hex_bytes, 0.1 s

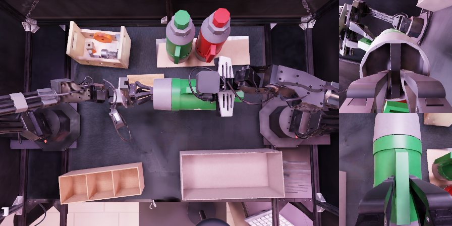R 80 589 104, -62 79 2, -3 -5 100, 15. L -47 655 110, 100 4 -5, -6 96 -27, 13. Camera 857, 0 100 7, 100 0 0

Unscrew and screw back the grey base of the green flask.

800800800800800800FFF8008008007E47EC8E9FFF
